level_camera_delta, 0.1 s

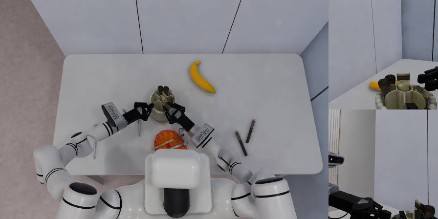R 12 1122 433, -72 -6 69, 69 -7 72, 20. L -52 1143 445, 79 24 56, 57 0 -82, 0. Camera 1269, 0 94 35, 100 0 0

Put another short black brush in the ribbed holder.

R525496486499502499499 L500503499499500501500
